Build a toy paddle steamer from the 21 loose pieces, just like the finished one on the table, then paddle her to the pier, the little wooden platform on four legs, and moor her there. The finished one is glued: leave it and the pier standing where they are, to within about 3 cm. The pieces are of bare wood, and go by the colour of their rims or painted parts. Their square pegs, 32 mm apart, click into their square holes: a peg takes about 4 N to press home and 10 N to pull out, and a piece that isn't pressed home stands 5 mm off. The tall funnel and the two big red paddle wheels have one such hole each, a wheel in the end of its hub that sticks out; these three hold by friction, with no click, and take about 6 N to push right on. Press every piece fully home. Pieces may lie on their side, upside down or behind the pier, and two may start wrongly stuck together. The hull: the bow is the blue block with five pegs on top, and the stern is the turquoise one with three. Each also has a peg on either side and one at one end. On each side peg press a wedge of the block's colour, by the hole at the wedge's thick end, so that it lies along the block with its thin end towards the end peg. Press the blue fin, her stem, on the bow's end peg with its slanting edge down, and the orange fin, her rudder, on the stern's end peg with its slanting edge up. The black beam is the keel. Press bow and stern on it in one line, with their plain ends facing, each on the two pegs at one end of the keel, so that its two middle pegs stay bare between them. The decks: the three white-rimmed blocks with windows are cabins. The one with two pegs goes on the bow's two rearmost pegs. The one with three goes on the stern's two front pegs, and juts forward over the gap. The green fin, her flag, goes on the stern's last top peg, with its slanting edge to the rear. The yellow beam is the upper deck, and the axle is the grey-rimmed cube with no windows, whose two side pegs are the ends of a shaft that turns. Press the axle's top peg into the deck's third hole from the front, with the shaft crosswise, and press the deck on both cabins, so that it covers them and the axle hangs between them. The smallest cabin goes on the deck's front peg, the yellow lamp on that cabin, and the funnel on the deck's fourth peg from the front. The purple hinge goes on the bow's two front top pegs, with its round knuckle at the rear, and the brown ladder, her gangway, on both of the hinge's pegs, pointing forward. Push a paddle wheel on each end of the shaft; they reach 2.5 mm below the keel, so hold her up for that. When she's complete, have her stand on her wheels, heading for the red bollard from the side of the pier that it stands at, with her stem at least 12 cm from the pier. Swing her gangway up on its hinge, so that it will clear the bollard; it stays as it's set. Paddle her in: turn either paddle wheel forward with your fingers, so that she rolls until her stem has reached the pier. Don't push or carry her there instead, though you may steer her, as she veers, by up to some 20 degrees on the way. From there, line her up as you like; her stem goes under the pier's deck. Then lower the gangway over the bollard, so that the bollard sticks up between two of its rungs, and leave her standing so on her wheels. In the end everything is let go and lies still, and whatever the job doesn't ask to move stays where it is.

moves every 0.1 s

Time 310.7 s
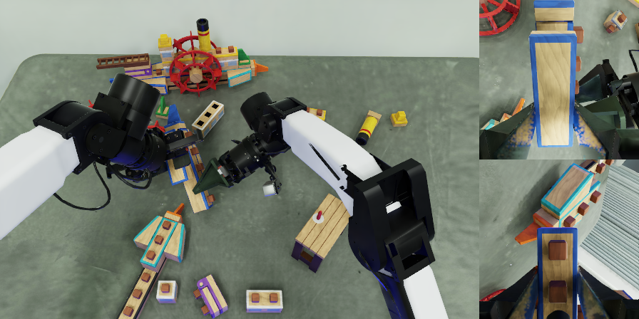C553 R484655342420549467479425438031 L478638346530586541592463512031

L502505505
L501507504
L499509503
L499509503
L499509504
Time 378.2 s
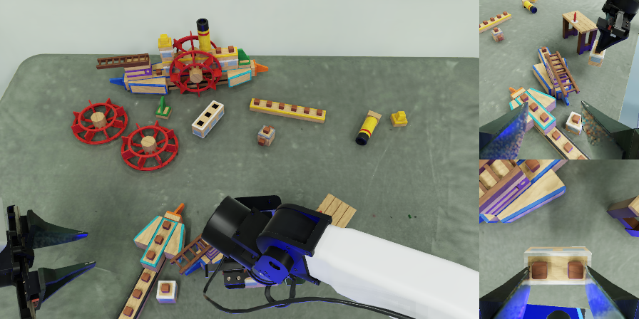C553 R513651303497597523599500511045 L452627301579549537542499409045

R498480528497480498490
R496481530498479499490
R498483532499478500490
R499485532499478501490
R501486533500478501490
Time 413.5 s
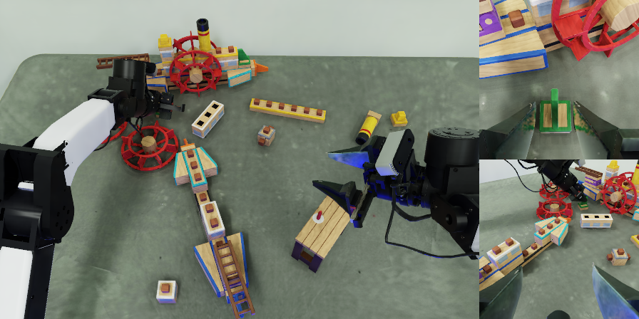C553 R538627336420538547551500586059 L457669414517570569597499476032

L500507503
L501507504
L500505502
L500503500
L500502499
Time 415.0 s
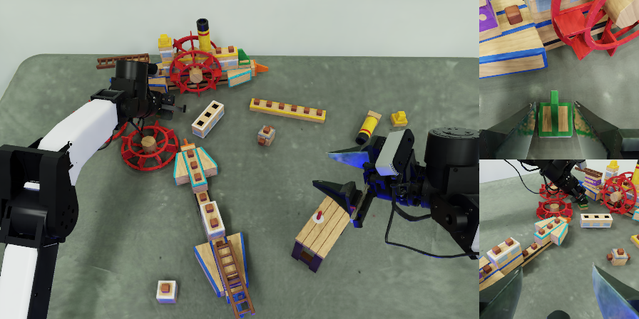C553 R538627336420538547551500586059 L458671415517571569597499476032

L500500500499500500468
L500500500500500500482
hold
hold
L500500500500500500495
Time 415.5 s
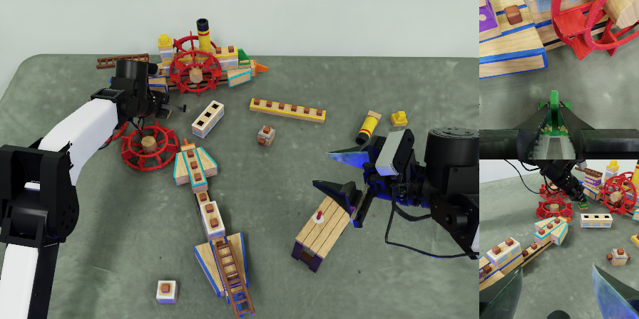C553 R538627336420538547551500586059 L458671415517571568597499476005

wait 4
R494500506501499498500 L500487500
R488499513501498496500 L500474501
R481498520502497494500 L504466497499506503495
R476498522502496492500 L508464490498512505495
R473501522502495491500 L512473483497518507495
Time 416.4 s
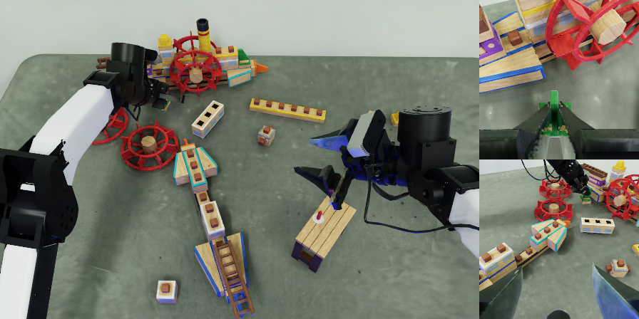C553 R530627343421544544546495589059 L459661413519573565595503469005

R472503521502495491500 L514482481496521508495
R471505519502495491500 L514488480497522508495
R469505517502495490500 L514490479497522507495
R470506515502495491500 L514490478498522506495
R471508513502495492500 L514489478498523506495
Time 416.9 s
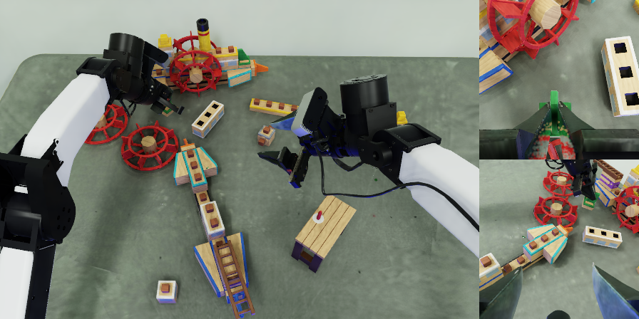C553 R515629352424553539537486592059 L465657404530579553579510440005

R475509510502495493500 L514487478499523505495
R476508508502496493500 L514489477499523505495
R479507507502497494500 L514489476500523504495
R481508506502497495500 L514487476500524503495
R485508505501497496500 L514486475501524502495
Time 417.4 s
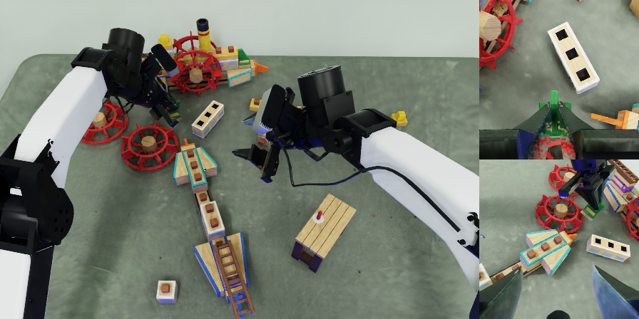C553 R504632355427558536530480593059 L470654394540583539554513417005

R486508505501497496500 L513488474500524501495
R488507504501498497500 L514488473501524501495
R489507504 L514487473501524500495
R491507504 L514486472502524499495
R492506505 L513485471502524498495
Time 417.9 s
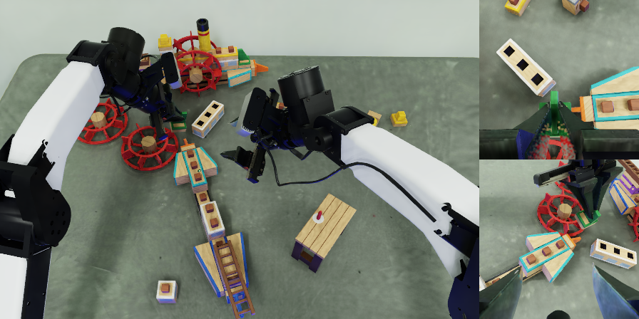C553 R499635357428561534527478594059 L475650383550583524522515404005

R493505505 L512485472502523497495
R494504504 L512486472502522497495
R496503503 L511487474502520496495
R498501503 L510486476502518496495
R499501502 L509489479502516496495
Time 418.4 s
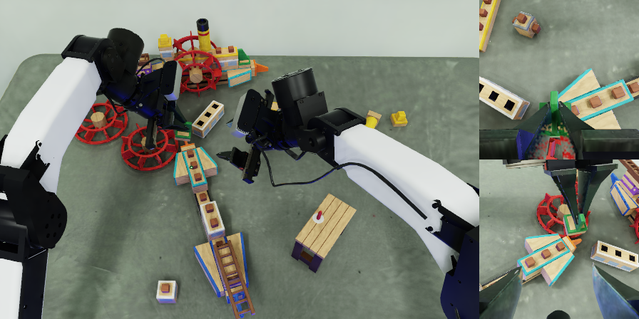C553 R497636357428560535526478594059 L479646373557581511493518402005

R499501502 L508491480502515496495
R499501502 L506491486501510496495
R499501502 L506494487500508496495
L505496487500508496495
L505496489500507497495
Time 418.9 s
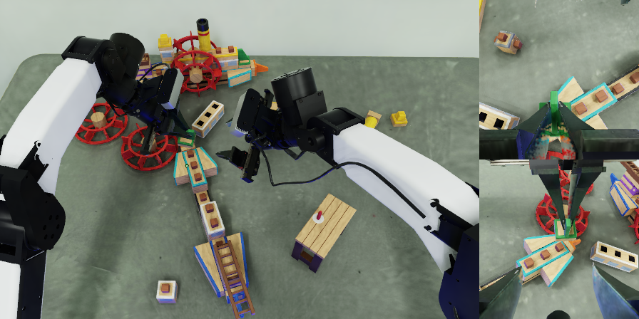C553 R497636358428560535527478594059 L481646368561579504480520404005

L504497490500506497495
L504498490500505497495
L504498492500504497495
L504497493500504496495
L505497492500505496495
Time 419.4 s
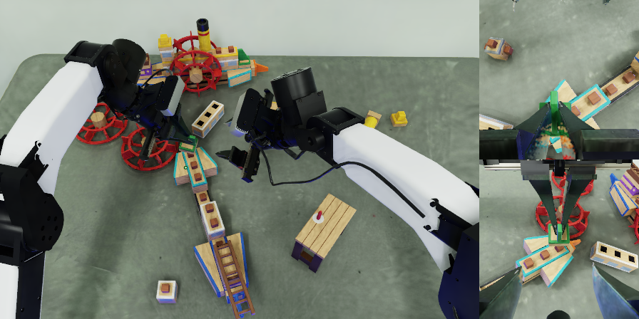C553 R497636358428560535527478594059 L481647366562578500475520405005

L504496493500504497495
L503495495500503498495
L502494495
L502494496
L502495496
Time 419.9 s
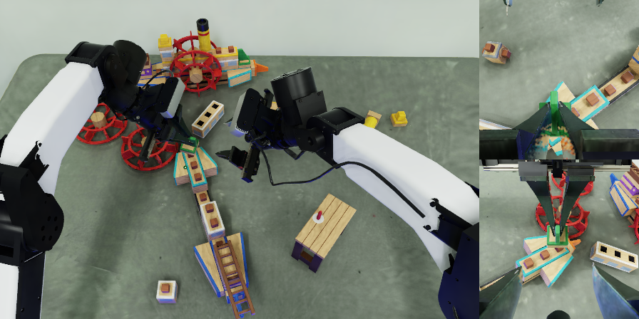C553 R497636358428560535527478594059 L482647365563578500473521406005

L502495496
L502497497
L501497498
L501498499
L500498499
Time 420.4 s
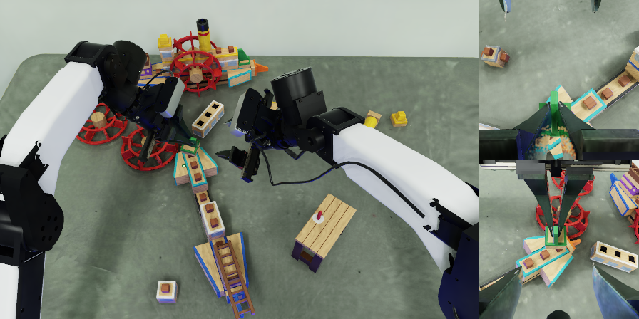C553 R497636358428560535527478594059 L482647364564577498472521406005

hold
hold
hold
hold
R492507503
R485513507
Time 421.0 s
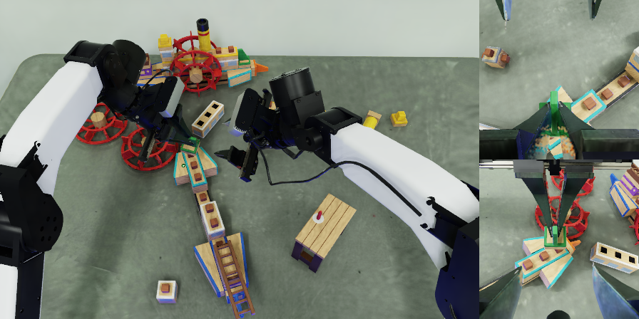C553 R495638359428560534527478594059 L482646364564577499472521406005

R480518508
R480517509
R482513510
R483511509
R485509508
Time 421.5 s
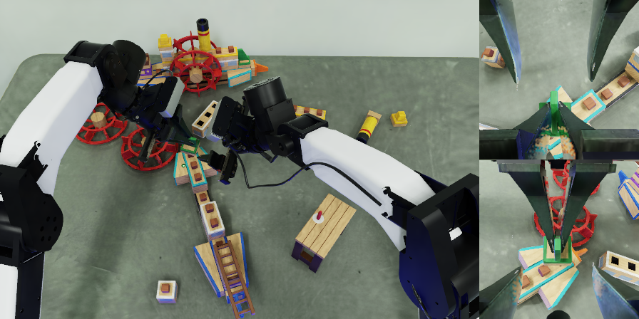C553 R487646363428561534526479594059 L482646364564577498472521406005

R487509507
R492506505
R494505504
R493504504
R493504503
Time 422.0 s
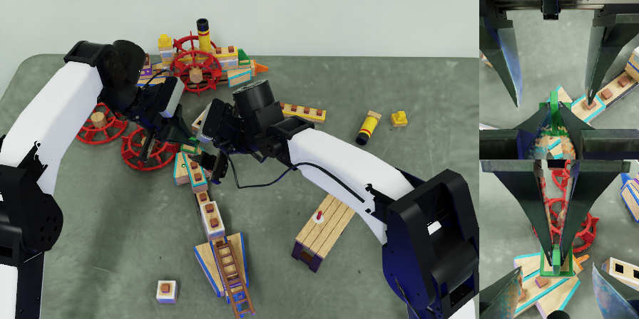C553 R483649364428561534526478594059 L482646364564577498472521406005

R494504503
R494504504
R495504503
R495505502
R494504503
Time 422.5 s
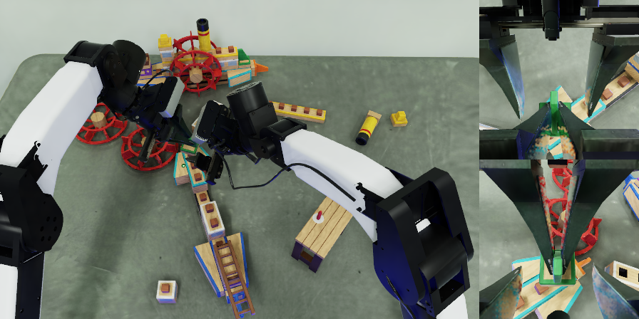C553 R481651366428561534526478594059 L482646364564577498472521406005

R496503503
R498501502
hold
hold
hold
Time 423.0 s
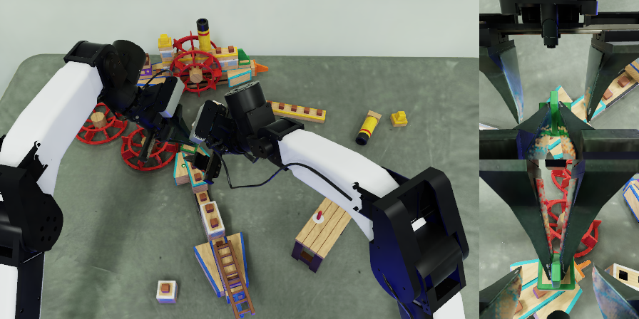C553 R480651366428560534526478594059 L482646364564577498472521406005

hold
R499501500500500500460
R499501500500500500460
R500500500500500500460
R500500500500500500470
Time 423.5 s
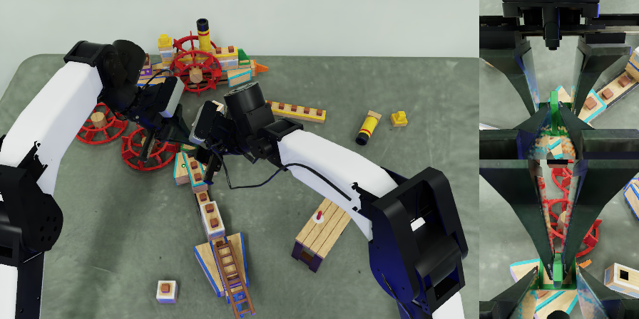C553 R480651366428561534527478594030 L482646364564577499472521406005

R500500500500500500470
R500500500500500500470
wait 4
L500500500500500500514
L500500500500500500513
L500500500500500500510
hold
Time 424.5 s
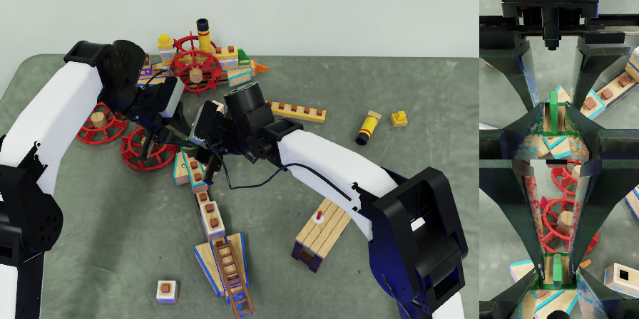C553 R480651366428561534527478594030 L482646364564577499472521406017

hold
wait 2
L494494499
L487488497
R499500502498504499490 L480478494500499500500
R498501504496509499490 L475473492500498500500
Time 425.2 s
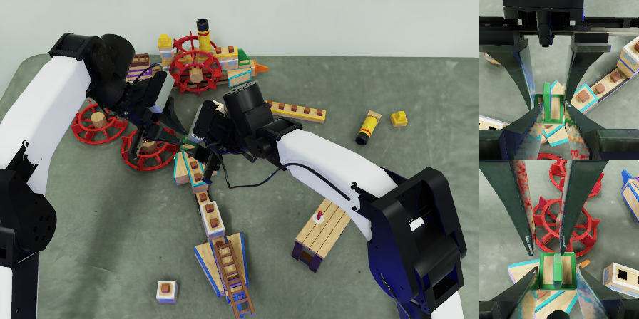C553 R479651367429561536529479593031 L477641363564577499473521406017

R499502502496507499490 L484481493
R499504503494510499490 L486481492499493500500
R499505505493514498490 L485477490497488501500
R499504504494513498490 L486478494498488501500
R499503503493514499490 L484482494498485502500
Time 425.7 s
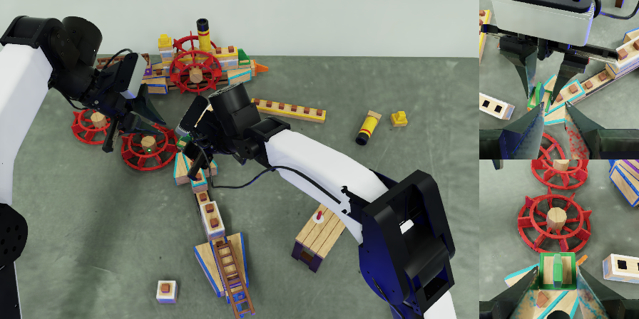C553 R478652368437565543544485588031 L470630358563577506486519403017

R501503505492518499490 L484485491496482503500
R501503505492521499490 L484480491497479502500
R500502504493522500490 L485479491497478501500
R501502504494522500490 L485484491497478500500
R503501505494522501490 L485486491497478499500
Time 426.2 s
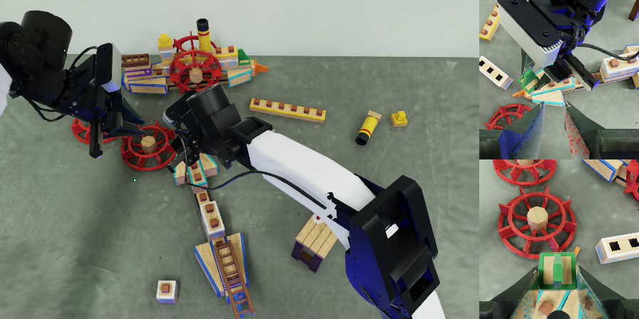C553 R477652370452570553570493572031 L464621352558579520516513402017

R504501504495523501490 L486487491498477499500
R504501504496523502490 L487488490498477498500
R504501502497523502490 L487489490499478497500
R504501502498523502490 L487489490500478496500
R505505502499521502490 L487491491500479496500
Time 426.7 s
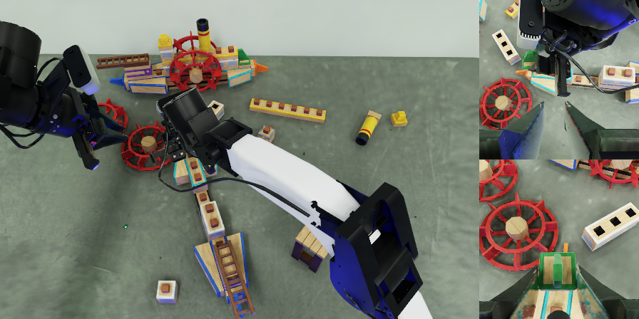C553 R477651372469570564590499544031 L458616344553577535547508412017

R505510501500519502490 L488491492500479496500
R505513501500512501490 L489494493500481496500
R504513501500506500490 L489494494501483496500
R504508502 L492496499502489497500
R504508502 L493496500502491497500
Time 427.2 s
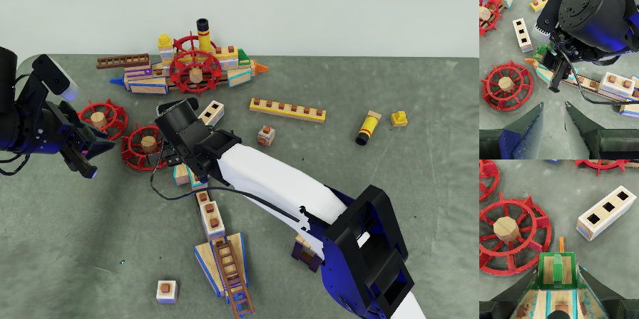C553 R477656371476570567594501533031 L455614340548575545566503425017

R504508502 L494497499502491498500
R504508501 L494496499502492498500
R504507502 L494496500502492498500
R504507502 L494497499502491498500
R504507502 L494497500502493499500
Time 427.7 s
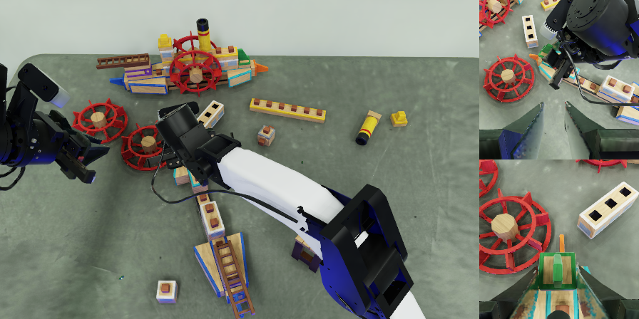C553 R477658371476570567594501533031 L453614337546573550574500433017

R505505501 L494496501502493499500
R505503501 L494497500502492498500
R504502502 L495497501502494499500
R504501502 L496496504503497500500
R504500502 L497497505502498501500
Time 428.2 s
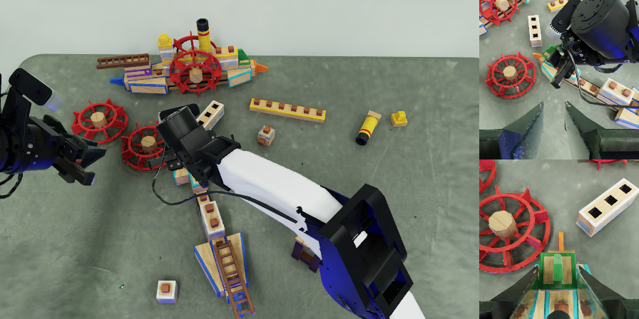C553 R477659371476570567594500533031 L452614336545572553578498437017

R503501502 L497497504
R503501501 L497497504
L497497504
L498497503
L499498502
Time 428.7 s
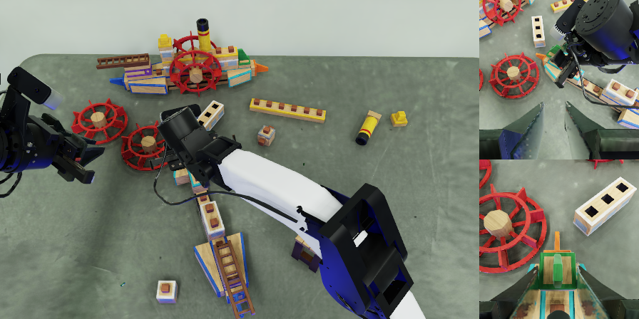C553 R478660372478570567595500532031 L452613337544572554579499438017

L499499502
hold
hold
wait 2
R500501500501500501490
R500504499
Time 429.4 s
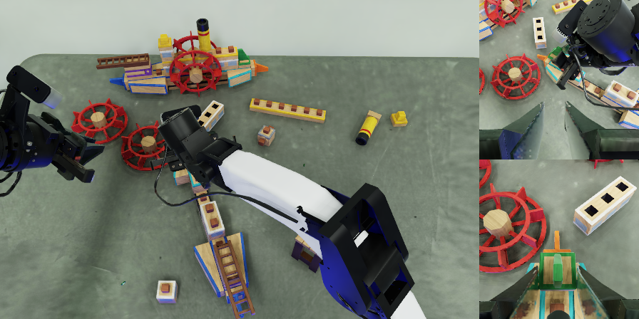C553 R478660371477570568595500532031 L452613337544571555579499438017

R500505500
R499504500
R499504500
R499505500
R499504500
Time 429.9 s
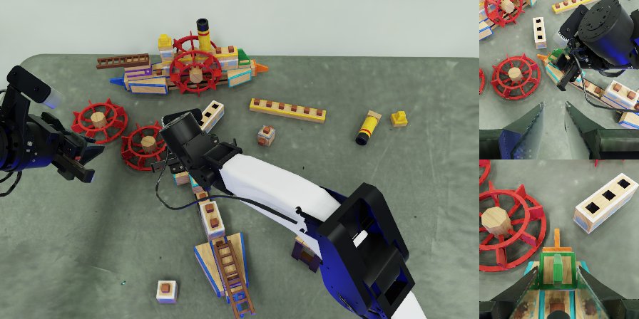C553 R478662371477569568595500532031 L452613337544571555579499438017

R500503500
R500504500
R500503500
R500503500
R500503500
R500503500
R500503500
R500502500
R500502500
R500502500
R500502500
hold
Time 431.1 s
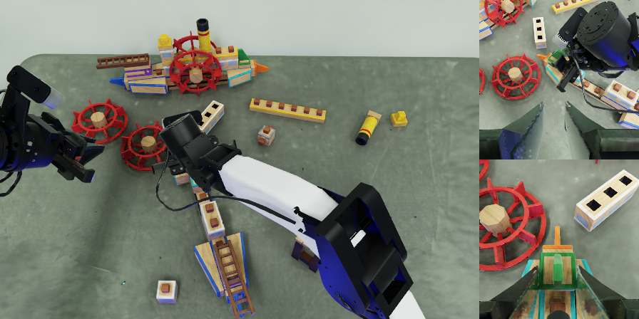C553 R478663371477570568595500532031 L452613337544571555579499438017

R500497500
R500498500
R501505498500499498490
R502513496499499497490
R503515495498500498490
R504517494497501498490
R504517494495500498490
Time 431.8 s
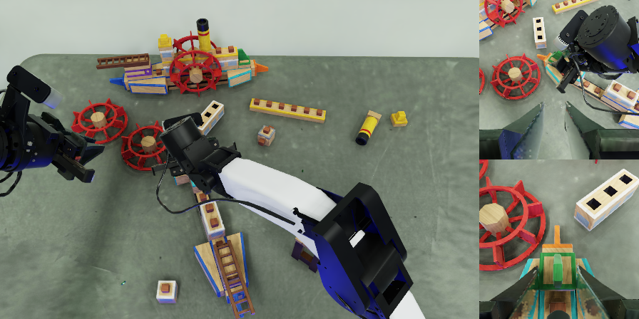C553 R478664371477569569595500531031 L452613337544571555579499438017

R505516493494499496490
R505516493495499496490
R504516493496499496490
R504516493496499496490
R504516493496499496490
R504516493496499497490
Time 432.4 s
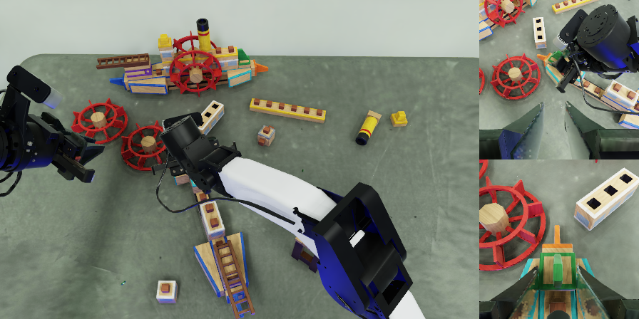C553 R478664371477569568595500531031 L452613337544571555579499438017

R504516493496499497490
R501500498499500499490
R498487503502500502490
R498491502
R499495501501500501490
